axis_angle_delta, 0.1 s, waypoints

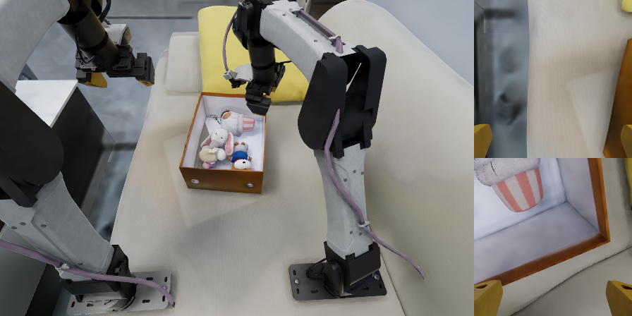R 438 -117 147, 14 -21 -97, 87 -43 23, 76. L 414 238 231, 35 1 -94, 2 -100 0, 94. Camera -52 -1 559, 58 -4 -82, -5 -100 1

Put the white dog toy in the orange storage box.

right position: -1.4 -4.3 4.3; rotation: 0.41 -0.29 -0.87 30.4; gripper: 8.4
left position: 0.0 0.0 0.0; rotation: -0.88 -0.22 0.41 0.2; gripper: 9.4
